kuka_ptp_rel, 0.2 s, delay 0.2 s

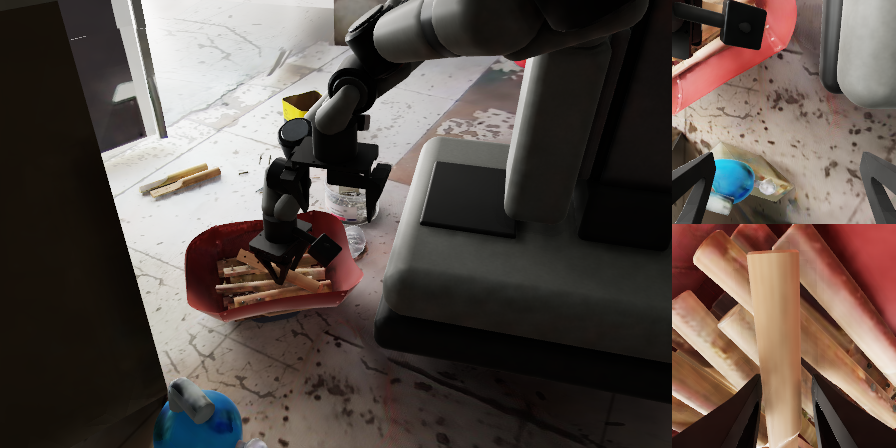R joints -33 -5 -71 -57 -60 -14 -66, 387 118 66, 1 0 -100, 27 96 0, 30. L joints -61 87 -84 -144 -4 44 -53, 260 216 296, -1 -2 -100, -100 3 1, 89. Camera 90 859 762, 21 -78 -59, -97 -25 -1

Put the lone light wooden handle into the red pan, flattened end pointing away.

R: PTP_REL {A1 -1.20, A2 1.82, A3 -0.42, A4 -4.02, A5 1.90, A6 0.94, A7 -1.77}
R: GRIP(31.1)
